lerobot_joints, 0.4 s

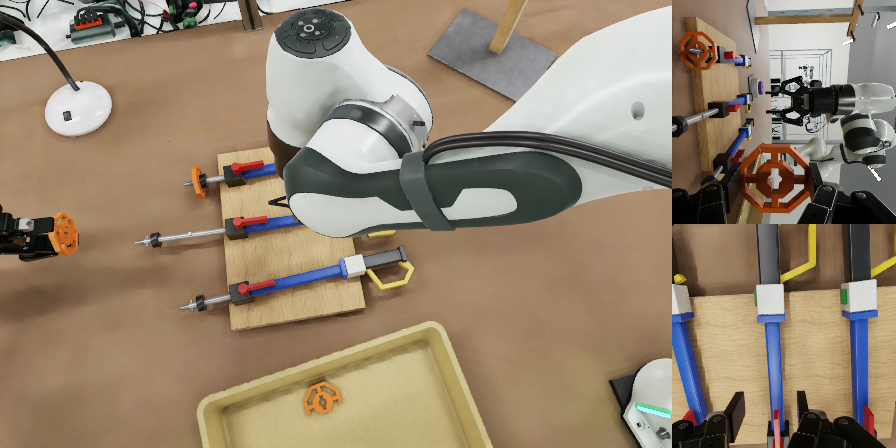R joints 45 31 3 -99 4 136 140, 455 -5 129, 1 12 -99, -100 9 1, 48. L joints 31 34 -21 -125 -67 93 65, 465 349 175, -10 -100 0, 0 0 100, 60. Camera 156 3 778, 35 -8 -93, -24 -97 0
{"right_j1.pos": 44.9, "right_j2.pos": 31.2, "right_j3.pos": 3.2, "right_j4.pos": -98.9, "right_j5.pos": 4.2, "right_j6.pos": 135.8, "right_j7.pos": 140.5, "right_grip.pos": 54, "left_j1.pos": 30.7, "left_j2.pos": 34.1, "left_j3.pos": -20.8, "left_j4.pos": -124.9, "left_j5.pos": -66.6, "left_j6.pos": 93.5, "left_j7.pos": 64.8, "left_grip.pos": 68}

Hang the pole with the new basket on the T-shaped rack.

{"right_j1.pos": 45.3, "right_j2.pos": 38.0, "right_j3.pos": 3.3, "right_j4.pos": -97.5, "right_j5.pos": 4.2, "right_j6.pos": 140.8, "right_j7.pos": 139.0, "right_grip.pos": 54, "left_j1.pos": 30.7, "left_j2.pos": 34.1, "left_j3.pos": -20.8, "left_j4.pos": -124.9, "left_j5.pos": -66.6, "left_j6.pos": 93.5, "left_j7.pos": 64.8, "left_grip.pos": 22}
